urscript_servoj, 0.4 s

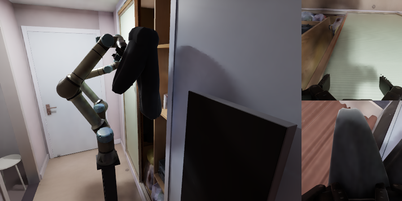R joints 91 -118 70 -44 -154 57, 170 -403 1718, 4 -89 -45, 84 27 -47, 47. L joints 73 -126 112 -103 -83 -15, 370 363 1417, 46 -1 -89, -1 100 -1, 88. Camera -60 -1345 1765, 35 89 -29, 93 -36 0
servoj([1.5960, -2.0618, 1.2271, -0.7753, -2.6866, 0.9899]) # right
rq_move(117) # right
servoj([1.2811, -2.2066, 1.9487, -1.7908, -1.4524, -0.2597]) # left
rq_move(0) # left

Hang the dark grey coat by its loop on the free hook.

servoj([1.4739, -2.1149, 1.2936, -0.9648, -2.6816, 0.7119]) # right
rq_move(232) # right
